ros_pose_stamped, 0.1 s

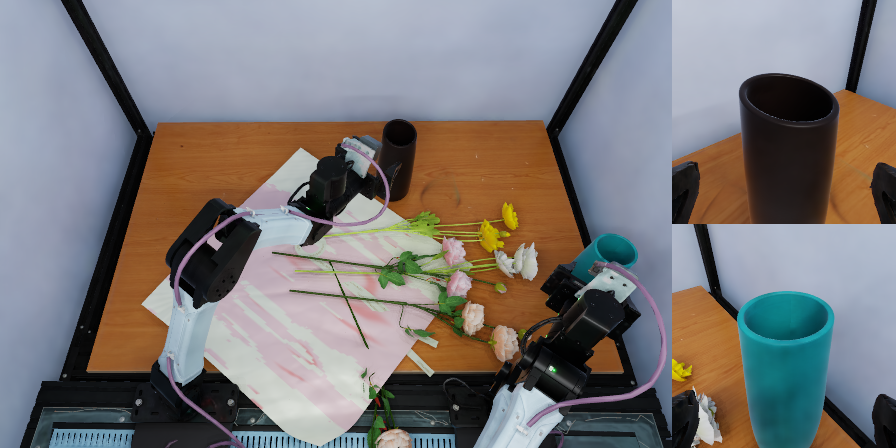R 174 -447 214, 74 -61 -29, -64 -77 1, 88. L 480 -76 193, 78 -62 -11, -62 -78 0, 88. Camera -173 -5 959, 53 2 -85, 2 -100 -2
right_pose: {position: {x: 0.1742, y: -0.4470, z: 0.2139}, orientation: {x: 0.758, y: -0.269, z: 0.558, w: 0.204}}
right_gripper: {position: 0.0878}
left_pose: {position: {x: 0.4801, y: -0.0756, z: 0.1929}, orientation: {x: 0.702, y: -0.245, z: 0.631, w: 0.220}}
left_gripper: {position: 0.0880}

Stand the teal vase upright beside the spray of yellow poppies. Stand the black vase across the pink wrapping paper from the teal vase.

right_pose: {position: {x: 0.2036, y: -0.4704, z: 0.2026}, orientation: {x: 0.717, y: -0.253, z: 0.612, w: 0.219}}
right_gripper: {position: 0.0880}
left_pose: {position: {x: 0.5067, y: -0.0995, z: 0.1842}, orientation: {x: 0.711, y: -0.245, z: 0.624, w: 0.214}}
